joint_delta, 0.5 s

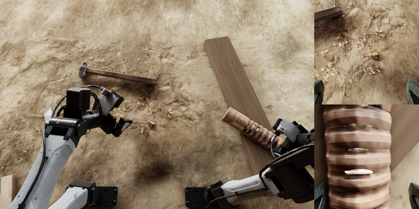R joints -62 112 85 -71 -18 -117, 201 -501 89, 22 25 -94, 80 -60 3, 98. L joints -7 67 52 -42 30 22, 276 114 182, 41 -55 -73, -65 -74 20, 98. Camera 27 -22 853, 40 0 -92, 1 -100 0

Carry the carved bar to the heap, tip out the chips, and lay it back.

R502501478504502502500
